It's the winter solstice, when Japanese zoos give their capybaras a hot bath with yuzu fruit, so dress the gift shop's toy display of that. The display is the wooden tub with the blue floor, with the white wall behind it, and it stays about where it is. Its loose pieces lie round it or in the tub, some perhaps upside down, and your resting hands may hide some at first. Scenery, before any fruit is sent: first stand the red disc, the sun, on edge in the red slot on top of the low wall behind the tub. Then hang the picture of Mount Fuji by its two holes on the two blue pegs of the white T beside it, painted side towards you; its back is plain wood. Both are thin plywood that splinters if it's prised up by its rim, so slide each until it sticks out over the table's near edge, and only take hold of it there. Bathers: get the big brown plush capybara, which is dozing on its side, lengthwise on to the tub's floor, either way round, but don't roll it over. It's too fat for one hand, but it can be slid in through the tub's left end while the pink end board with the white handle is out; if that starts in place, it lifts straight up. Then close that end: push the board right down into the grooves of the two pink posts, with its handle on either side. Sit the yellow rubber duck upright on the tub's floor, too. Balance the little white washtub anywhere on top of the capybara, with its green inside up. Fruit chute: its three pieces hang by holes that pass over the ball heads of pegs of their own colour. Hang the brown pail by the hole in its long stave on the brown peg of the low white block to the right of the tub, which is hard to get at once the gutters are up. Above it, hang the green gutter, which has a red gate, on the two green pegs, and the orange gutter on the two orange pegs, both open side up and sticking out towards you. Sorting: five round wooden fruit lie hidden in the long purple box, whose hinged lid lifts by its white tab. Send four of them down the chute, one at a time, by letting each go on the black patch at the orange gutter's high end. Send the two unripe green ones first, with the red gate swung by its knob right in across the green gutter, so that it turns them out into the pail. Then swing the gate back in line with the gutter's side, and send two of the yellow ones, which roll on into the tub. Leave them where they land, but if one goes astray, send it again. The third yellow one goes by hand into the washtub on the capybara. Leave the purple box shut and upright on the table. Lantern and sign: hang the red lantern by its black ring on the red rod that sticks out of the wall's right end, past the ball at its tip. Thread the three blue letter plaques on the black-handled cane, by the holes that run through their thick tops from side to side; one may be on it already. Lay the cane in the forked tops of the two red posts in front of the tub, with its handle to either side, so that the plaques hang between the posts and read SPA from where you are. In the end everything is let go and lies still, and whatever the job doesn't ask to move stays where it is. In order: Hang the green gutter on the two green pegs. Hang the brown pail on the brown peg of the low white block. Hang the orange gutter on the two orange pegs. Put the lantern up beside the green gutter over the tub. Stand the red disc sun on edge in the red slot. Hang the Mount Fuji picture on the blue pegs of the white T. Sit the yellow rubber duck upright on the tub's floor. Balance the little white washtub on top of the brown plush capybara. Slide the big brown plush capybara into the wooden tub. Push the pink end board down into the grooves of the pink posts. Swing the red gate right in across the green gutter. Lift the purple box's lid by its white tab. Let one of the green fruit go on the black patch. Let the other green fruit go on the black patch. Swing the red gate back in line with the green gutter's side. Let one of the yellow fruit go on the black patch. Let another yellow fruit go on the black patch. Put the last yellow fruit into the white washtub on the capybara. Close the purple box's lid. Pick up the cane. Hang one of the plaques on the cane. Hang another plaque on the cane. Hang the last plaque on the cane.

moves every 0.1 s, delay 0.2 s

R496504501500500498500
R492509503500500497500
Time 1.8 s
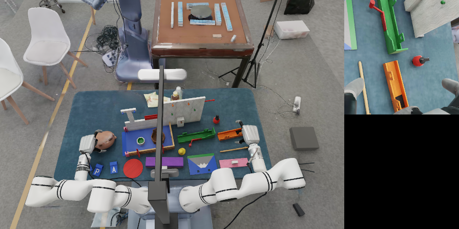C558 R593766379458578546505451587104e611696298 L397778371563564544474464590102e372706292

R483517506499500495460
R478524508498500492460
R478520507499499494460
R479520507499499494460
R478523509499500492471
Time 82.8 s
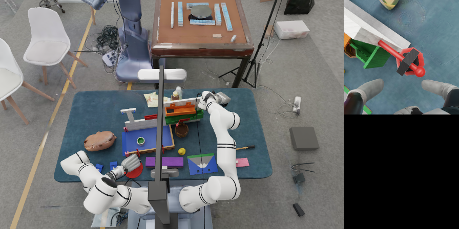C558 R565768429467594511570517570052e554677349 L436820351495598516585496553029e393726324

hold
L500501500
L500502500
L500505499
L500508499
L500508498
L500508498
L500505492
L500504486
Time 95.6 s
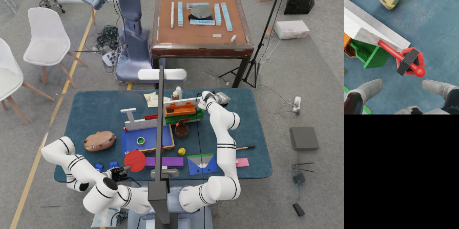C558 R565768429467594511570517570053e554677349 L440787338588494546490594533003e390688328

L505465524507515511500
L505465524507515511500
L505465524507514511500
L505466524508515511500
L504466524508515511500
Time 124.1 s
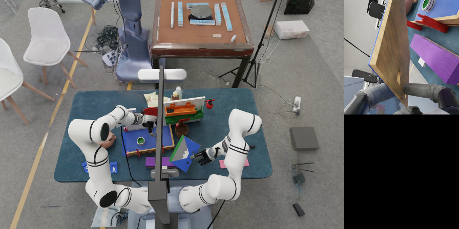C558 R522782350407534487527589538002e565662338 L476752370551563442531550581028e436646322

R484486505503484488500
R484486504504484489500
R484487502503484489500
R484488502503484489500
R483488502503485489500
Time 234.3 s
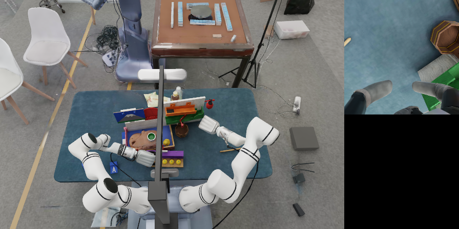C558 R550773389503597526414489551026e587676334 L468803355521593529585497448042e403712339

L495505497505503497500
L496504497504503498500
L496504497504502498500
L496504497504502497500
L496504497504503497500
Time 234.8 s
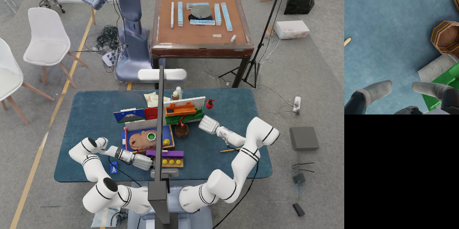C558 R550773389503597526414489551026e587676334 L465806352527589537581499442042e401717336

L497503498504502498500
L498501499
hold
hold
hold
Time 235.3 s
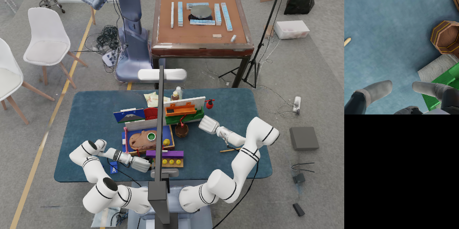C558 R550773389503597526414489551026e587676334 L463808351530587540579501439042e401721334

L502504502
L503510504
L503514505
L503513505
L503511504
L502509502
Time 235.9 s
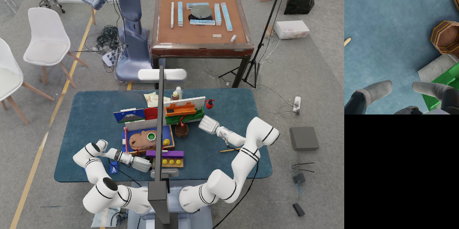C558 R550773389503597526414489551026e587676334 L464813353530587540580500439042e404726333

L501505501
L501504501
L501505501
L502507501
L502507501
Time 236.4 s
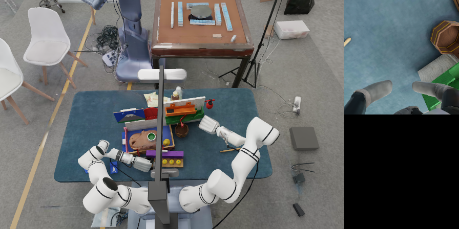C558 R550773389503597526414489551026e587676334 L465817354530586540580500439042e407733332

L501505501
L500502500499500500460
L500501500499500500460
L500500500500500500475
L500500499500500499475
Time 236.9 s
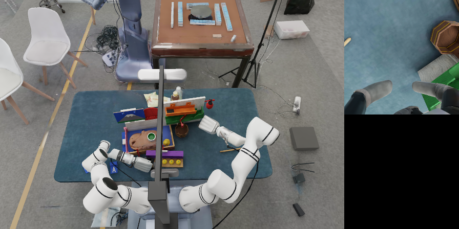C558 R550773389503597526414489551026e587676334 L465818355530587540580500439031e410736330

L500500500500500500475
hold
hold
hold
hold
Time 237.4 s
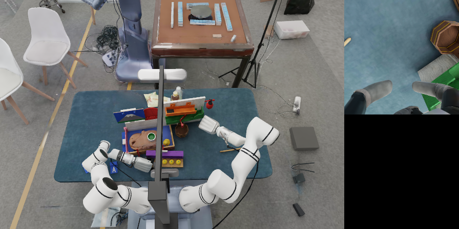C558 R550773389503597526414489551026e587676334 L465818354530587540580500440031e410736330

hold
hold
L500495499
L500491498
L500481498
L501473498500498500490
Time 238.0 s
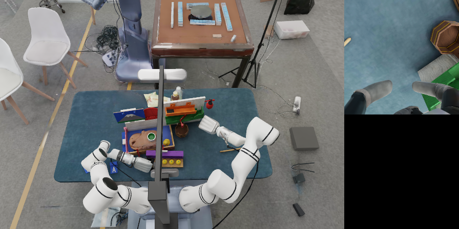C558 R550773389503597526414489551026e587676334 L465816353530587539579500439031e406729332

L503465506500493500490
L505463514501490501490
L509459525502486502490
L511457531502483503490
L512455535502482503490
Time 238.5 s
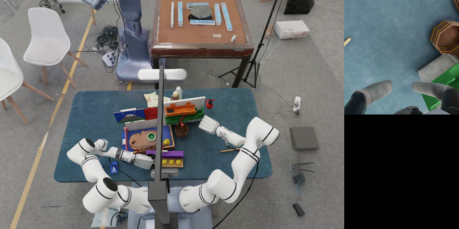C558 R550773389503597526414489551026e587676334 L467801358523587544586502450031e399711335

L512456535502482504490
L512456535503482504490
L512456534502482503490
L512456533502482503490
L513455534502482503490
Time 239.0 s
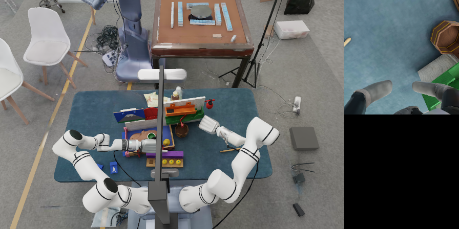C558 R550773389503597526414489551026e587676334 L473779376502586552598509481031e394692334

L514457532501482503490
L513460532501482503490
L516472524499483502490
L516475531502482504490e571440524
L512478533503482505490e568450517
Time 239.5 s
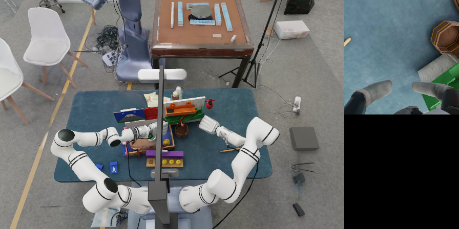C558 R550773389503597526414489551026e587676334 L480761391485583553599514507031e399682333

L514483534504483506490e570463512
L520489530505487506490
L520495522504490505490
L520501520503491505490
L519505520503492505490
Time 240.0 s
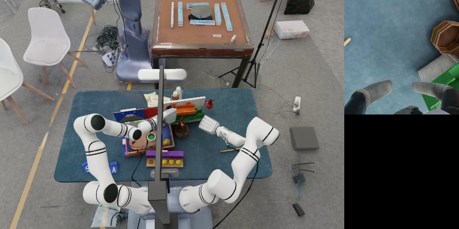C558 R550773389503597526414489551026e587676334 L489754406464578551592521532031e429667340

L518506517503494504490
L510504511502496502490
L506506508501497502490
L505508508501498502490
L506509507501498501490
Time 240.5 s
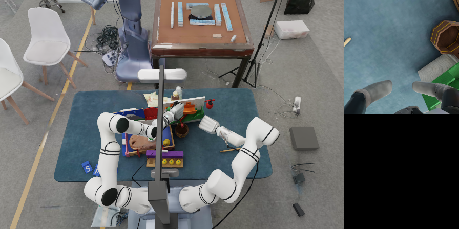C558 R550773389503597526414489551026e587676334 L495756413454573550587525543031e447668340

L504508505
L502504503
L500504503
L499506503
L498509502
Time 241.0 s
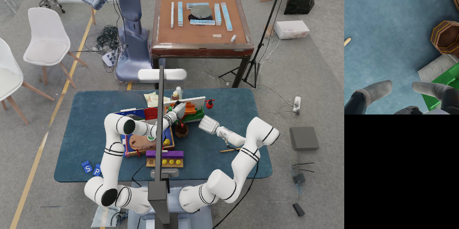C558 R550773389503597526414489551026e587676334 L497759416453572550586525544031e452672341

L498509502
L499506501e504503500
L500502501e504500499
hold
hold
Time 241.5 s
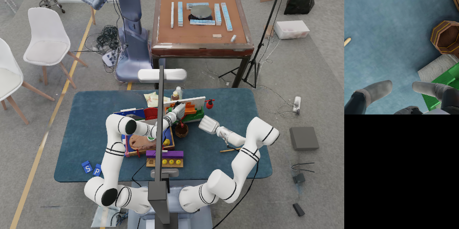C558 R550773389503597526414489551026e587676334 L497762416453573550586525544031e452674342

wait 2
L499501499500500501523
L499500500500500501523
L500501499500500500518
L500501500500500500506
hold
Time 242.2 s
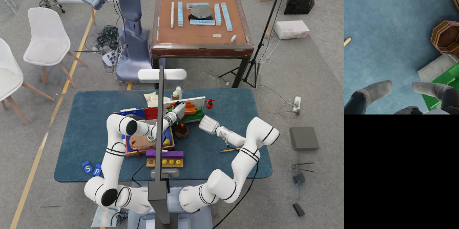C558 R550773389503597526414489551026e587676334 L497762416452572550586526544040e453673342

hold
hold
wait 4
L502494497
L503487495
L504486486499503499500
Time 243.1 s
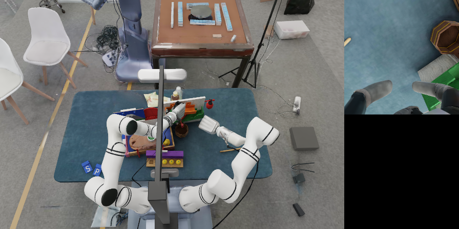C558 R550773389503597526414489551026e587676334 L497761416452572550586526545041e451672341

L501490479499506498500
L496503472498509498496
L492512471498510498500
L491515471498510497500
L492514472498510497500
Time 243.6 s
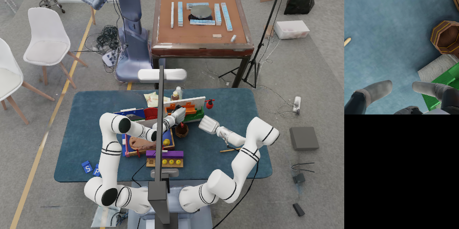C558 R550773389503597526414489551026e587676334 L496762403461575553592525531041e443671342

L491515471498510497500
L491516471498510497500
L491517471498510497500
L491517472498510497500
L491517472497510497500
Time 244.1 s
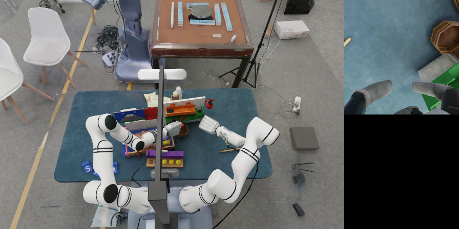C558 R550773389503597526414489551026e587676334 L493769390474578556596522515041e429677345

L489519472497511497500
L488520472498512497500
L489519476498510498500e480516498
L489519478498510498500e483515497
L489520478498512497500
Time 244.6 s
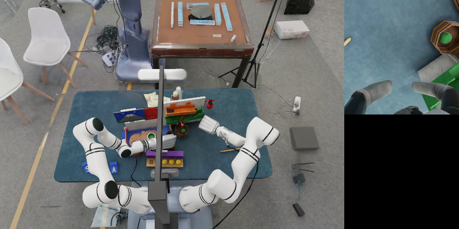C558 R550773389503597526414489551026e587676334 L488780375491583556598516493041e414687345

L489518482498510498500
L489518483499512498500
L489521480499514497500
L489519485500511499500
L490519486498511498500
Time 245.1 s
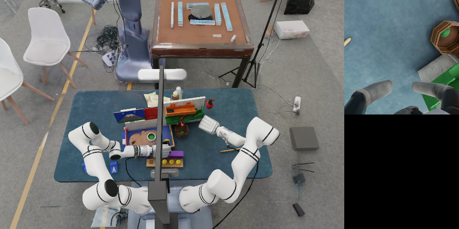C558 R550773389503597526414489551026e587676334 L483789365505585553596511473041e410694344

L489521484497514496500
L489518487499511498500
L492515489499509498500
L493515488498510497500
L491516488499510498500
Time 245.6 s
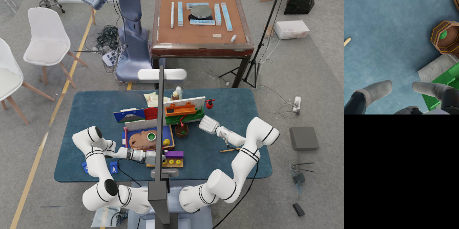C558 R550773389503597526414489551026e587676334 L478799358519587546589505454041e411705344

L493512491499508498500
L495509493499506498500
L496507494499505498500
L497506494499504499500
L497505495499504499500
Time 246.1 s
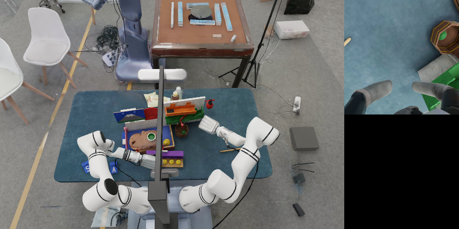C558 R550773389503597526414489551026e587676334 L476805354526587542583502445041e412712343

L497505495499504499500
L497505495500504499500
L497505495499504499500
L498503496
L499501498
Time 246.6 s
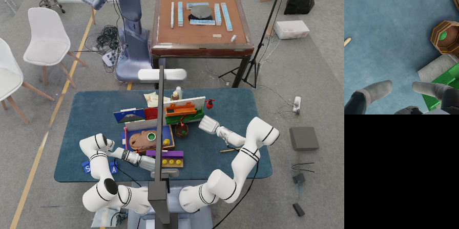C558 R550773389503597526414489551026e587676334 L474807352530587540580500440041e413717342

hold
hold
hold
hold
hold
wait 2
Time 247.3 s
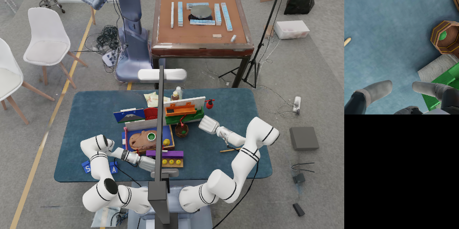C558 R550773389503597526414489551026e587676334 L474808352530587539579500439041e413720342

L501505502
L502511503
L502515503
L502514503
L502512502
L502510502
L501506501
